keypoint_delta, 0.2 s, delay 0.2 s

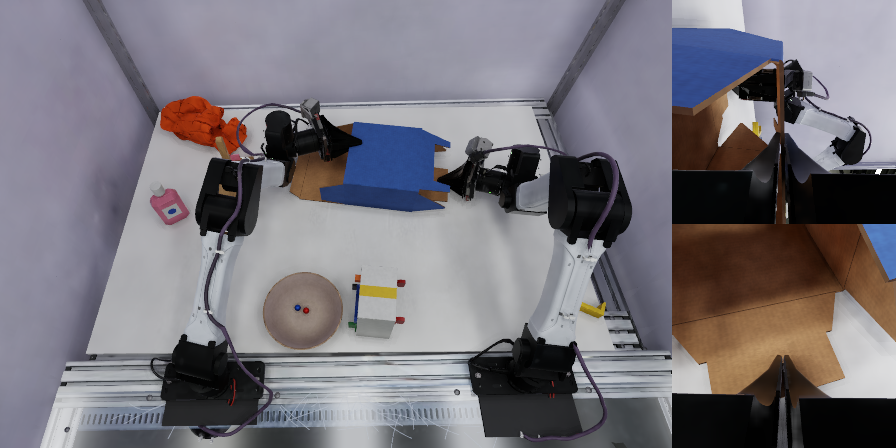R 256 835 615, -87 20 45, 45 -7 89, 0. L 33 739 661, 96 -2 29, -2 -100 -1, 3. Camera 855, -2 86 50, 100 2 0

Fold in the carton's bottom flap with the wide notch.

R499509493500504498500506498 L500509503499509505498500504
